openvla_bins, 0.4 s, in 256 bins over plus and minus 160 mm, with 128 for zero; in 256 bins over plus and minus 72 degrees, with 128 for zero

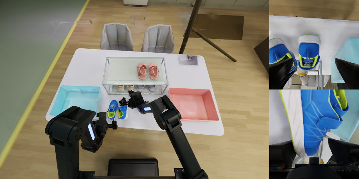R -94 110 849, -75 2 66, -63 -33 -71, 61. L -195 223 757, 1 -21 98, -100 0 1, 83. Camera 859, 0 -45 -89

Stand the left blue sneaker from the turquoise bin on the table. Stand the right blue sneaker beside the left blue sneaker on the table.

128 128 128 127 127 129 255 128 128 128 128 128 128 254
